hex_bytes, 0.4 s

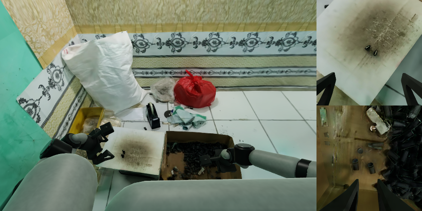R 284 749 314, -1 100 1, -5 -1 100, 25. L -223 606 342, 47 84 26, 48 -1 -88, 89. Base. Camera 818, -1 71 70, 100 1 0

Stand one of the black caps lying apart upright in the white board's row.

7D880A8C98197DA51BB5A800800800800800800034800800800
